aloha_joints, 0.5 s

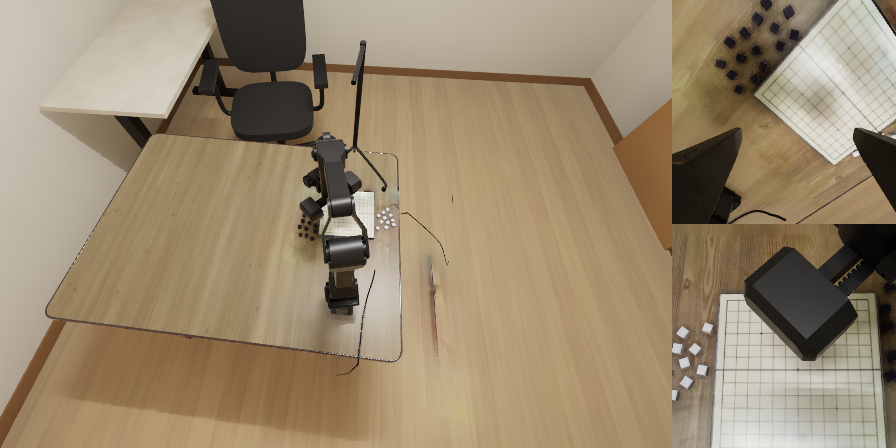R joints 12 87 72 -75 0 -33, 254 52 131, 0 -1 -100, 70 -71 0, 86. Camera -199 3 865, 48 4 -88, 9 -100 0
[0.209, 1.525, 1.256, -1.304, 0.005, -0.572, 1.00]

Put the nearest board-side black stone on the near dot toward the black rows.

[0.426, 1.505, 1.022, -1.087, 0.010, -1.095, 1.00]
